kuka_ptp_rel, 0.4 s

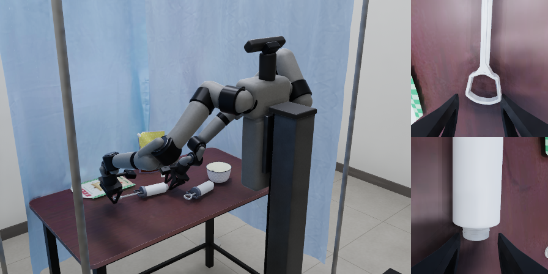R joints -48 -9 -102 -57 41 28 12, 405 155 27, 43 36 -83, 90 -9 43, 38. L joints -3 54 -3 -84 -34 -18 -62, 434 418 36, 20 -15 -97, -97 8 -21, 43. Camera -1088 1148 907, 73 -59 -34, -63 -78 0

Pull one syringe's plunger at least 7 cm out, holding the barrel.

R: PTP_REL {A1 0.36, A2 -0.53, A3 0.03, A4 0.35, A5 -0.14, A6 0.29, A7 0.30}
R: GRIP(0.0)
L: PTP_REL {A1 -0.10, A2 -0.03, A3 0.05, A4 -0.23, A5 -0.31, A6 0.06, A7 0.09}
L: GRIP(0.0)
